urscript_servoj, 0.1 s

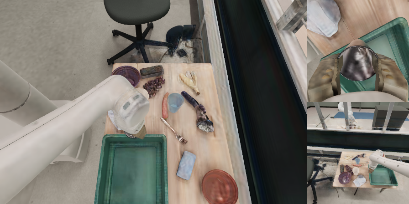R joints -30 39 66 90 -37 73 -14, 475 -161 158, 0 0 -100, 84 -54 0, 87. Camera 535 -361 792, 4 45 -89, 100 -7 1
servoj([-0.5293, 0.6819, 1.1441, 1.5719, -0.6498, 1.2704, -0.2490])
rq_move(110)

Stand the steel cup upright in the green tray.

servoj([-0.6665, 0.6382, 1.1435, 1.6516, -0.6251, 1.2146, -0.0845])
rq_move(177)
